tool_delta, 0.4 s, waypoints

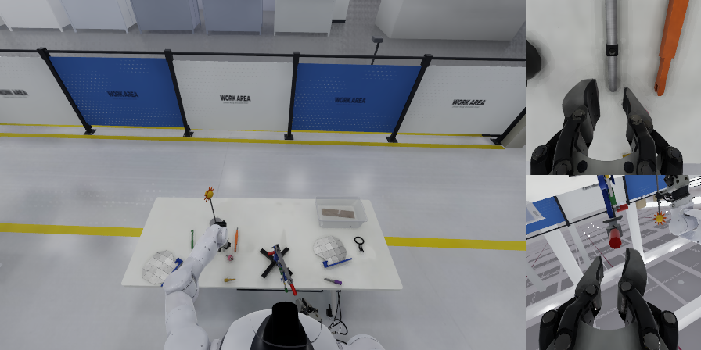R 170 1158 357, -39 23 89, -91 -26 -33, 27. L -220 1287 686, 0 96 27, 100 0 0, 29. Camera 1323, 0 71 70, 100 0 0

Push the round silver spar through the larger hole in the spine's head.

R500500500500500500499 L497501520500500500501
